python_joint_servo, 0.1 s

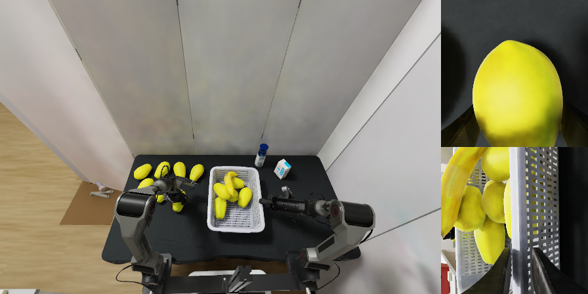R joints -8 95 -22 95 53 -79, 260 -166 104, 38 77 -52, -3 -55 -83, 14. L joints -9 103 -47 -2 32 10, 299 255 41, 10 -4 -99, -30 -95 1, 66. Camera -125 70 977, 64 -3 -76, -2 -100 3
right.servo_j([-0.147, 1.654, -0.376, 1.659, 0.927, -1.384])
right.gripper.move(0.014)
left.servo_j([-0.165, 1.789, -0.822, -0.036, 0.556, 0.180])
left.gripper.move(0.066)

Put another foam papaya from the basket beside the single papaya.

right.servo_j([-0.148, 1.654, -0.374, 1.658, 0.918, -1.375])
right.gripper.move(0.005)
left.servo_j([-0.172, 1.789, -0.823, -0.022, 0.557, 0.163])
left.gripper.move(0.080)
